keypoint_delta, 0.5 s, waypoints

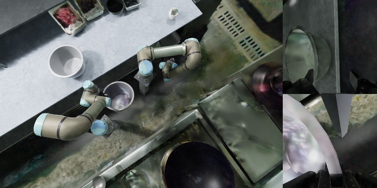R -352 1367 202, 20 96 -21, -98 19 -7, 17. L 261 1721 762, -33 73 60, 35 69 -64, 72. Camera 1348, 0 98 18, 100 0 0

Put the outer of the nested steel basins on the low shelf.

R496598576458513532497500517 L500500500502503497499497503
